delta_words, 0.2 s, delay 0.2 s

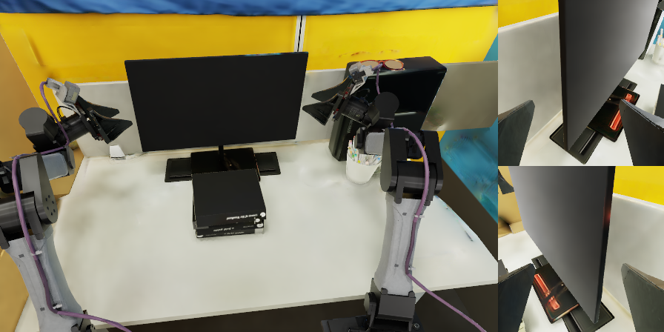R 182 484 785, -86 -23 45, 44 9 89, 87. L -355 496 724, 74 -16 65, 65 -9 -76, 86. Camera 772, 0 69 73, 100 0 0

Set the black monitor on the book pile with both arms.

R right 6 down 12 away 8 tipnear 2 cw 2 tipleft 1 L right 0 tipaway 0 open 1
